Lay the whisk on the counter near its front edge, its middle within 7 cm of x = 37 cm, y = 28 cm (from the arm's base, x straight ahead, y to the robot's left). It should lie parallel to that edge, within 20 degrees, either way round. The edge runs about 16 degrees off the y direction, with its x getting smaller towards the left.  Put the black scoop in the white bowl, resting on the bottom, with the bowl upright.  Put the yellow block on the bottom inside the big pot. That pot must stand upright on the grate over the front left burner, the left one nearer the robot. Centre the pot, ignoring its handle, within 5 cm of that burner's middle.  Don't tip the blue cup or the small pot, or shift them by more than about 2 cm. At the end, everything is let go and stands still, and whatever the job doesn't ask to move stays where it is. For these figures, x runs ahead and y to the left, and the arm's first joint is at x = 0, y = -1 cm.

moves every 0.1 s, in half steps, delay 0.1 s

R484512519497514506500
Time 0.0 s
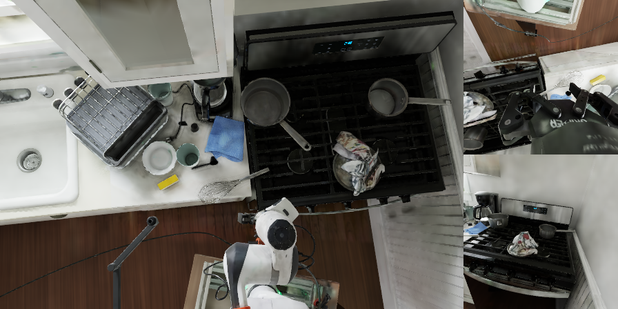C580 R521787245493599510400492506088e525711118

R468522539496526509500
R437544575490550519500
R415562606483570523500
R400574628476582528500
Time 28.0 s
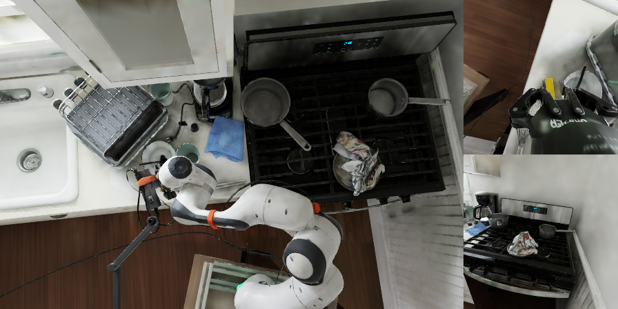C580 R428822273464593492460492591038e552724227

R503500496
R503500496
R499512496
R497524495498500498500
R495540495497500495500
R489554494495500493500
R486556497493498493500
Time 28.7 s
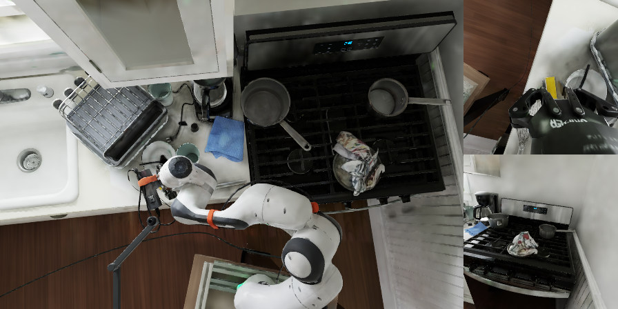C580 R429825273466594491460494591038e551724228

R483552503493498493500
R485538505493498493500
R488534500493498493500
R493532493493498495500
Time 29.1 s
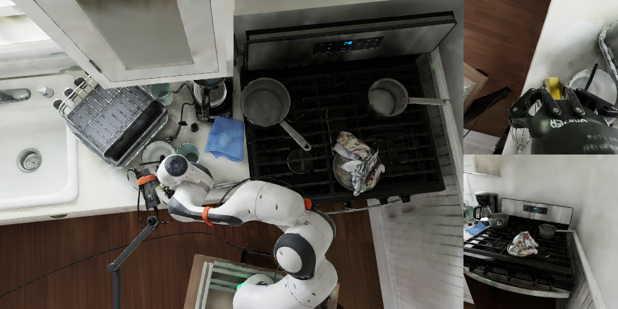C580 R428831274470595490459497591038e547726230

R496530487493498497500
R499528484493500497462
R497522485492500499462
R494518487494500499463
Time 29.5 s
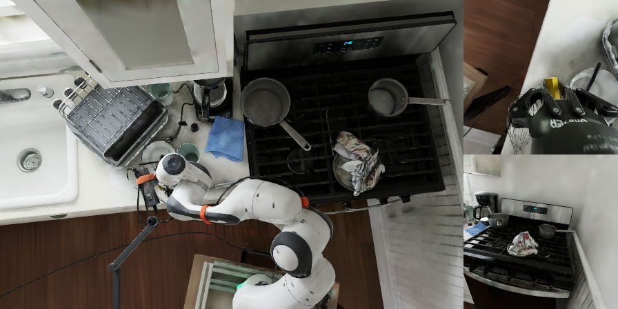C580 R428832274471595490459498591037e545726231

R494518487494500499464
R494518487494500499465
R496518487494500499465
R494500487494500501490
R495482485494500501490
R496446489498502512490
R497410493502504523490
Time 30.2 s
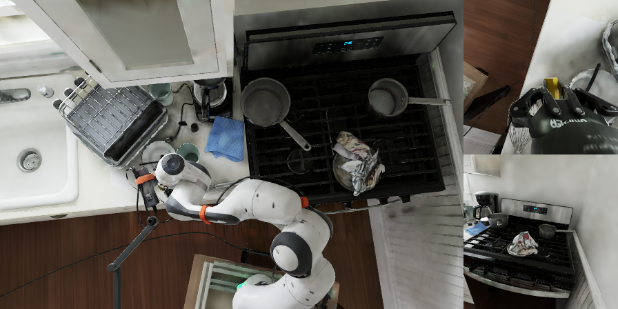C580 R428831274471595489459498591034e546726230

R514398501506510542490
R530402504509514559490
R569412489504518562490
R599414474499520559490
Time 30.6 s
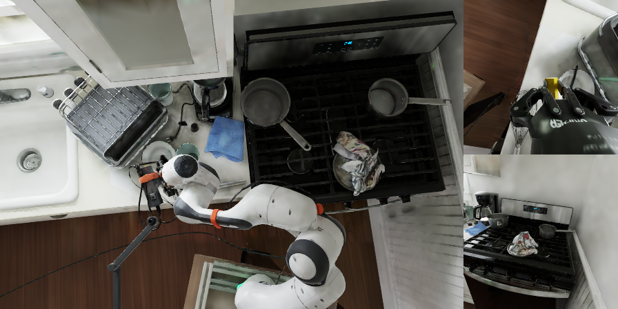C580 R430819277456590496465487593033e557725225

R624406471490522541490
R633394475485520524490
R633396507484518509490
R631404537486514499490
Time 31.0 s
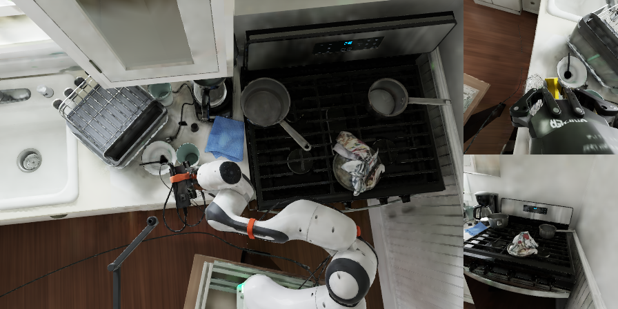C580 R450809276444583499478486597032e579728211

R621420572489512496490
R614432597491510494490
R608440618493508495490
R604442628495508493490
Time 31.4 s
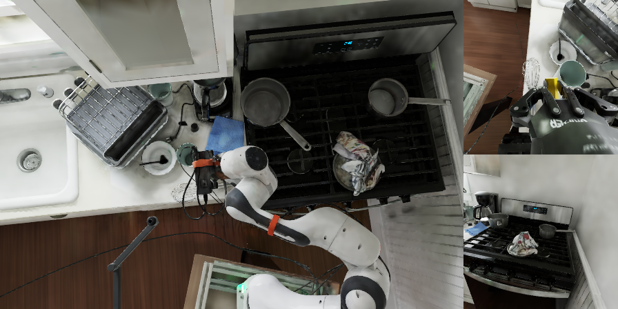C580 R470800286448585499485492599032e587729202

R604450638495508493490
R601454641496506491490
R599460645496506489490
R598462649494506487490
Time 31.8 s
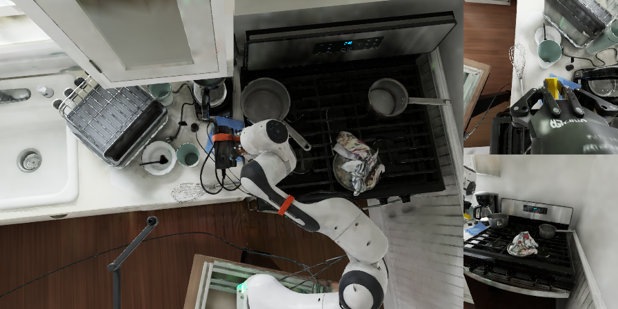C580 R487795305452588500490495599032e585730206

R600466649494508487490
R601468652495508485490
R603474652495508485490
R606480650495508485490
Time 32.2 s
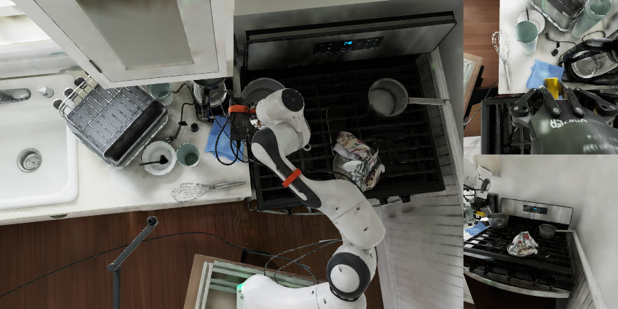C580 R502793326458591500494497600032e578732216

R596490638496508487490
R588498625496508489490
R567512596498506491490
R549524573497504495490
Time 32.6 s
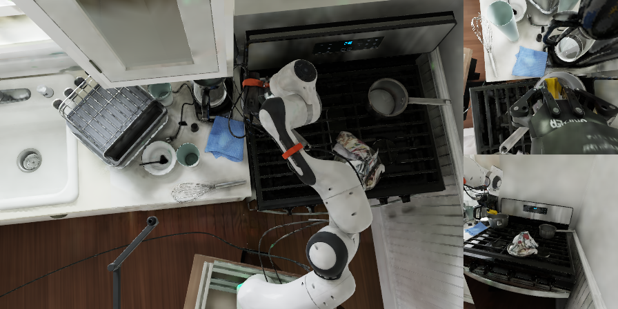C580 R516791345466594501499498600032e568735227

R528528544
R518526524
R512520510
R511516504
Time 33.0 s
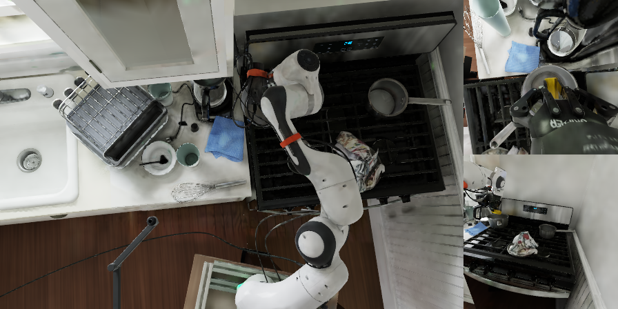C580 R519793352467594502500498600032e562739233

R512514502
R510516500
R508516501
R504514501
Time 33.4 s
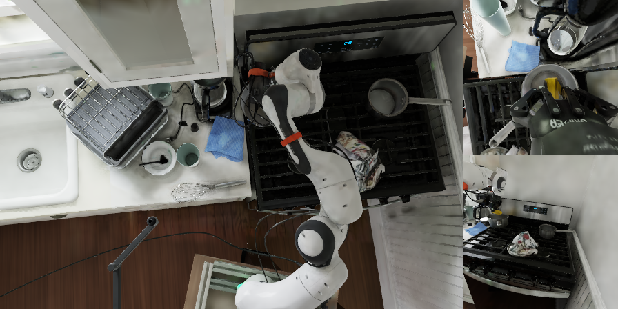C580 R521793352467594501500499600032e562740234

R502508502
hold
hold
R500496498
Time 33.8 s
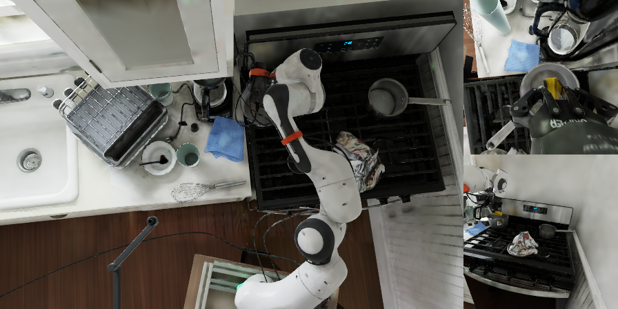C580 R521795352466594500500500600032e562741234

R500496498
R501498496
R503498496
R503498496
R503498496
R503498496
R503498496
R505514497499500496490
R507530497500500492490
R507558497500500490490
R504580499500500488490
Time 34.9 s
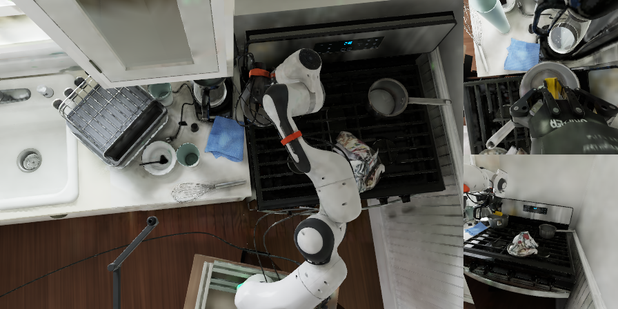C580 R522796352468595500500500600032e562742234

R500594502500500492490
R497600504501502494490
R493594507
R491586506
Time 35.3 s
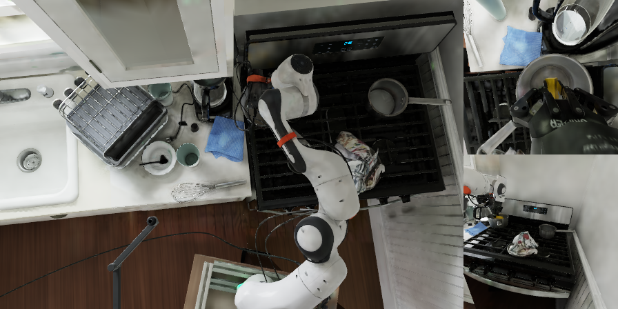C580 R523808352474597498498502600032e563743235

R489566506
R489550504503504505490
R489530504503504505490
R489518504503504505490
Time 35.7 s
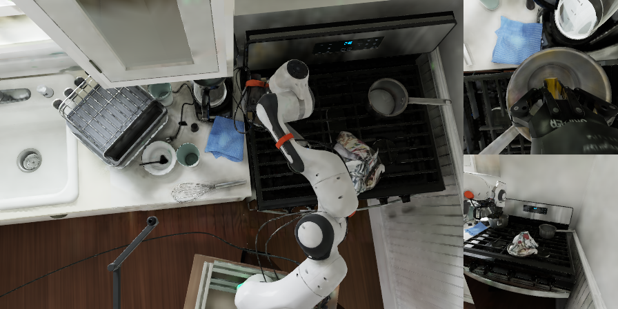C580 R523818352475597498498502600032e564746236

R489510504504504503514
R489508506504504503514
R489508504504504503514
R489508504504504503509
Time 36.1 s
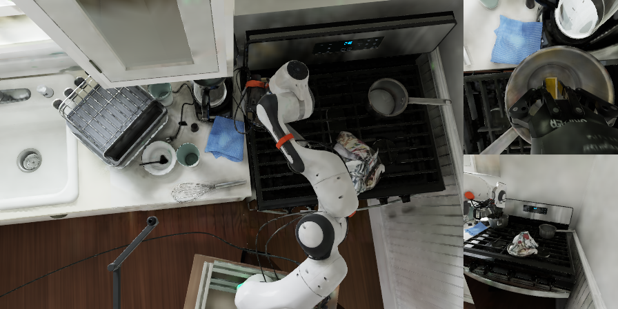C580 R523818352475597498498501600041e564747236

R491508502
R494506501
R496504499
hold
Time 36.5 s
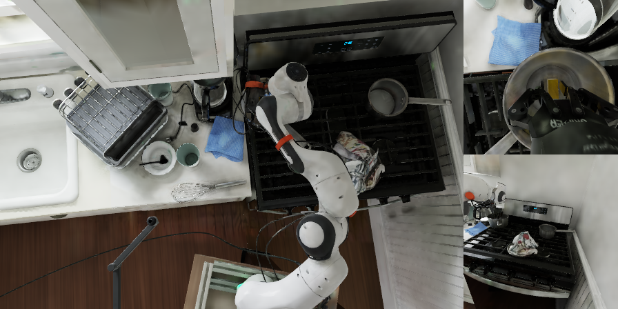C580 R522819352474597499499500600046e565747235

hold
hold
hold
hold
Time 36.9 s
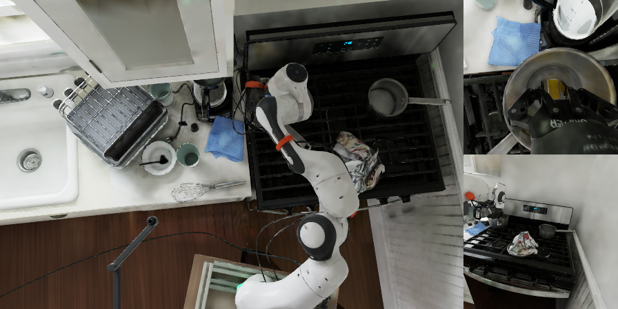C580 R522819352474596500499500600046e565747235

hold
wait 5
R500474500
R502450498
R508410479505502493500
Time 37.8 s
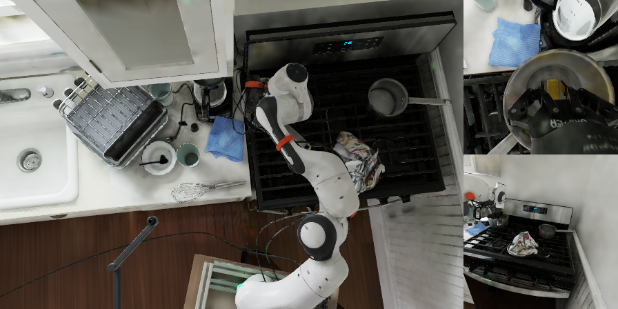C580 R522818352473596500499500600046e566746234

R518376459509502485500
R532376417518504471500
R535412413516504470500
R543436382522506459500
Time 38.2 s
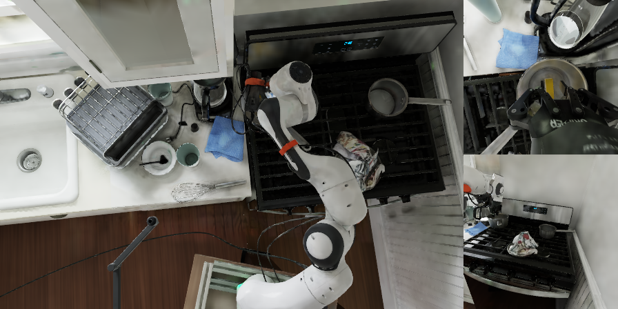C580 R522802350475596508501492600046e569738228

R545468372524506458494
R545484362527508456494
R540514386519508463495
R536540417514506470500
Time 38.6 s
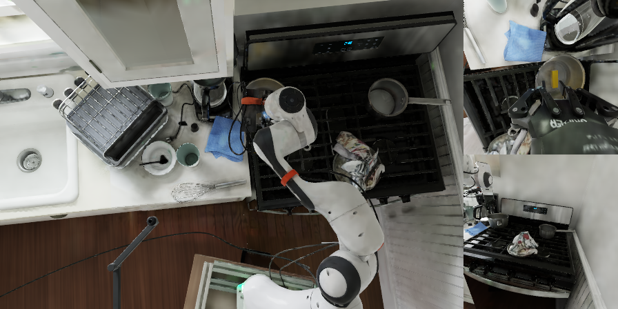C580 R525792336489597521501479598039e574723211

R527542452506504481500
R518526479504504489500
R515506497503504493500
R515494505503504494500
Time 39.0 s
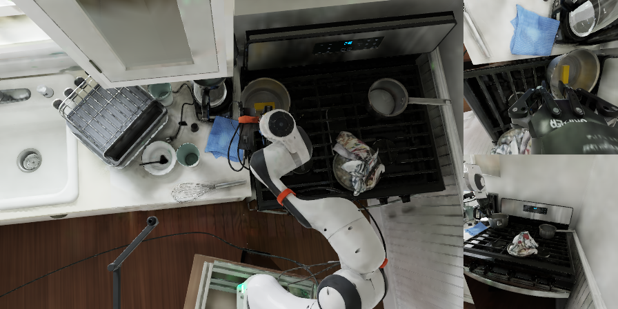C580 R527798327497597524500476597039e574716201

R515492507503502494500
R513492507503502494500
R511492506503502494500
R509494504
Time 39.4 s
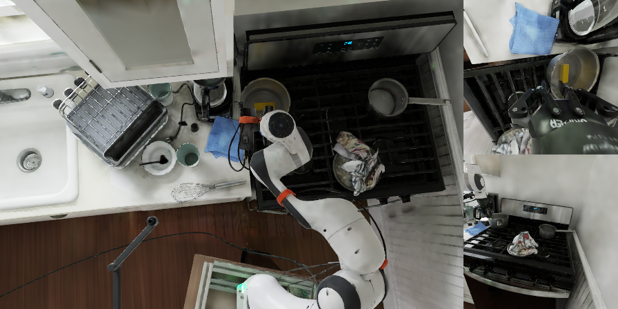C580 R528798328499597525501475597039e573715201

R506498501
hold
hold
R494502499
